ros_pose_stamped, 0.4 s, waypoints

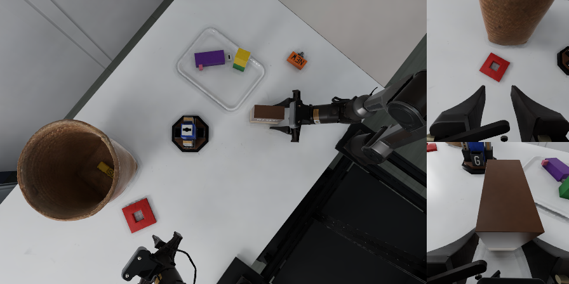R 271 -200 32, 63 47 -62, 59 -81 -1, 65. L 323 324 173, 57 3 -82, 4 -100 -1, 42. Camera 335 44 938, 5 -6 -100, -77 -64 0
right_pose: {position: {x: 0.2710, y: -0.2001, z: 0.0321}, orientation: {x: -0.856, y: -0.278, z: -0.413, w: 0.140}}
right_gripper: {position: 0.0654}
left_pose: {position: {x: 0.3229, y: 0.3235, z: 0.1728}, orientation: {x: -0.954, y: -0.020, z: -0.300, w: 0.012}}
left_gripper: {position: 0.0423}

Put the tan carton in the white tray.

right_pose: {position: {x: 0.2741, y: -0.2001, z: 0.0361}, orientation: {x: -0.852, y: -0.275, z: -0.422, w: 0.142}}
right_gripper: {position: 0.0655}
left_pose: {position: {x: 0.3229, y: 0.3237, z: 0.1728}, orientation: {x: -0.954, y: -0.018, z: -0.300, w: 0.012}}
left_gripper: {position: 0.0416}
